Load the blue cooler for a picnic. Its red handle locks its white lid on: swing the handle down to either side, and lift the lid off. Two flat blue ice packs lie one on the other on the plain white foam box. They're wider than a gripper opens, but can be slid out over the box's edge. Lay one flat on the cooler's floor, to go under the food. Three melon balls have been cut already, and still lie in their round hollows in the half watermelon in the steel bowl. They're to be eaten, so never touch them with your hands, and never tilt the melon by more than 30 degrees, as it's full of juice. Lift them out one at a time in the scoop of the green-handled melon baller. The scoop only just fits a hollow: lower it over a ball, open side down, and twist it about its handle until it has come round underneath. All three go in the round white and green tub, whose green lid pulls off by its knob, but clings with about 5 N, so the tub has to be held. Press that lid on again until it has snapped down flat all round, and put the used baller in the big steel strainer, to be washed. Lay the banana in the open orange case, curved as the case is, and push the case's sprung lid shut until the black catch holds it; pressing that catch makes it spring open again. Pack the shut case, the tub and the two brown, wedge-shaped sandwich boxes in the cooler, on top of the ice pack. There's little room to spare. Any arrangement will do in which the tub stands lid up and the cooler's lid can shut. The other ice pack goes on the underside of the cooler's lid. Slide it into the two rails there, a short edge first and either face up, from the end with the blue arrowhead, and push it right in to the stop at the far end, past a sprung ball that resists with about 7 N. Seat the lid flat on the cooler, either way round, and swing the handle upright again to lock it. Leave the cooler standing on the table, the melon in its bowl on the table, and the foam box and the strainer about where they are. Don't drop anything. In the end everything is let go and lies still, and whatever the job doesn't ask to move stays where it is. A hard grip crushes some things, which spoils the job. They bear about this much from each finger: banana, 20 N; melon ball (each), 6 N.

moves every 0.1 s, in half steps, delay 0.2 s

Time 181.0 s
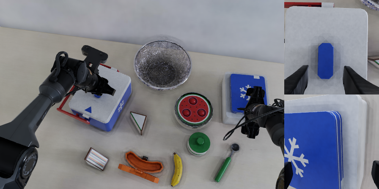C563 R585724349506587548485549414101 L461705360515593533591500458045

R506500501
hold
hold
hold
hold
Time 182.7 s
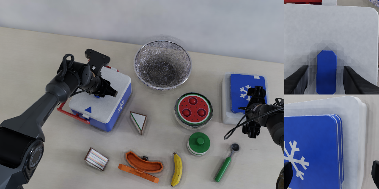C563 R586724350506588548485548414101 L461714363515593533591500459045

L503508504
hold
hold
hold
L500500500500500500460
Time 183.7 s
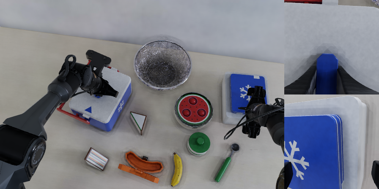C563 R586724350506588548485548414101 L462716364514593533591500459024

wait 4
R499512504500502500500
R497526509502504500500
R495534509
R493536509
R494528485
R492524463498500500500
R490524445494500501500
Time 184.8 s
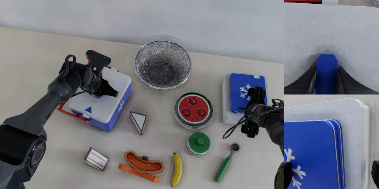C563 R587728352508586550483551416101 L462716364514593533591500459024

R486524433490498502500
R485522429490498502500
R485524427490498502500
R485524427490500503500
R487524427490500503500
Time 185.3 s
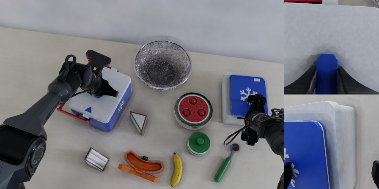C563 R586728344508585552484552416101 L462716364514593533591500459024

R487524427490500502500
R489524427490500502500
R491524443490500502496
R494522458490500503495
R495504466490500503491
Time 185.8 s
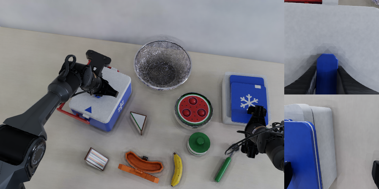C563 R585728335508585552484553417100 L462716364514593533591500459024

R493486469488500502493
R498484476502498498460
R502482490517496493460
R506488501532494487465
R511494504538492486484
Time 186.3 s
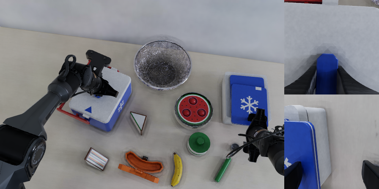C563 R585725332508584553485554417057 L462716364514593533591500459024

R511494508540492486495
R514494510543492487500
R512492512543494491500
R510492515544494495500
R506490511534494499500
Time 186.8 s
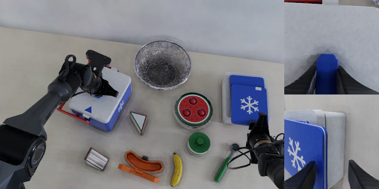C563 R588724334512566575494575435041 L462716364514593533591500459024

R506490511533494503500
R506490511535494505500
R503492506527494506500
R500492502517496504500
R498496498508498501500
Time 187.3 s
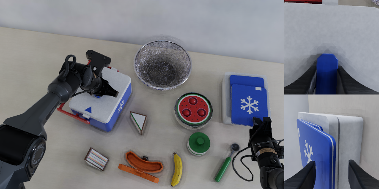C563 R590723337508547588495588454041 L462716364514593533591500459024

R497500496
R497500494
R497500494
R497500496
hold
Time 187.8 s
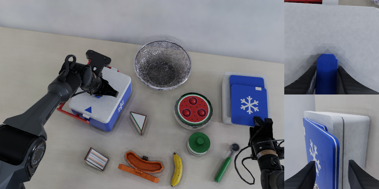C563 R589722337507544589494590456041 L462716364514593533591500459024

hold
hold
hold
R497502507500502500500 L500490500
R494504513502504500500 L500480500504502499490
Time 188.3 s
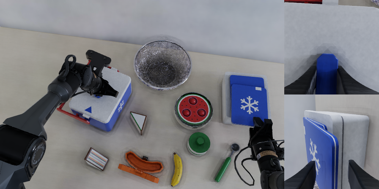C563 R589722337507544590495590457041 L462716364514593533591500459024

R495506517502506502500 L500468500508500497490
R497504521502508500500 L498456500510500497490
R499498518502506500460 L498436502513500494490
R500496514502504500460 L499422504517500493490
R501498508502500500476 L498408502518494487490
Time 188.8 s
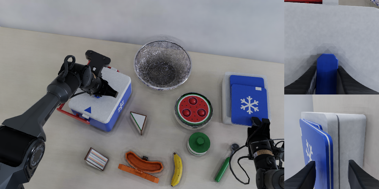C563 R589724339511543589493590457025 L462714363515593534591500459024

R500514500494500501486 L500402498520490483490
R500504498494500501486 L499418492510480474490
R502492498496502503486 L498436486501472465490
R502476500502500502490 L498450484496466462490
R500462502506500501490 L497456480494464460490
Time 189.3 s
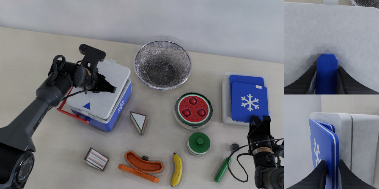C563 R589720341512539591494592461015 L462702362522589541594493465024

R503454506510502500488 L499454482494464460490
R503450508512500500489 L500450484494464458490
R494440503508498497491 L500450486494464460490
R488428498501496496493 L500452484494466462490
R485436496499496496494 L500458490497474470490
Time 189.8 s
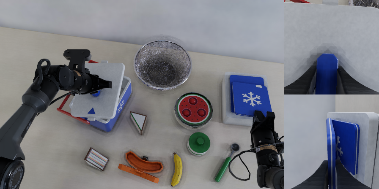C563 R589711342513532594495595468008 L461698357532586540595469490024

R467426495502490486494 L500458490498474472490
R449416496504482475494 L500456490497474470490
R451418497504482473494 L501458492500476472490
R448418494504482473494 L501456492499474470490
R444416490504480473494 L501456492499472470490
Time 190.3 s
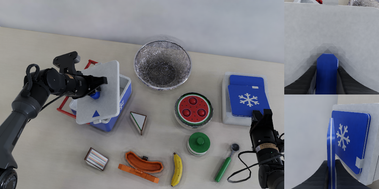C563 R582703338508539592507592461008 L461695353540583540588454508024

R448422494506480475494 L499456496500474472490
R446418494508478474494 L499456496500474472490
R442414491508476474494 L499454496499472470490
R446418492509478478494 L499456496500474472490
R446416490509476478494 L499454496500472472490
